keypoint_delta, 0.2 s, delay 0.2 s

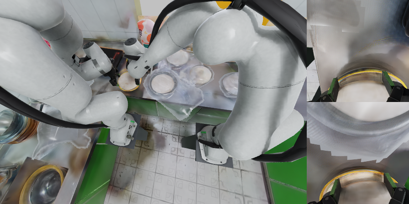R -180 684 485, -9 100 -1, 0 -1 -100, 88. L -353 686 486, 9 100 -1, 0 1 100, 88. Camera 924, -8 92 38, 100 9 0

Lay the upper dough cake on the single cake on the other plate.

R492499501501499501502499501 L509498499500499500500500500
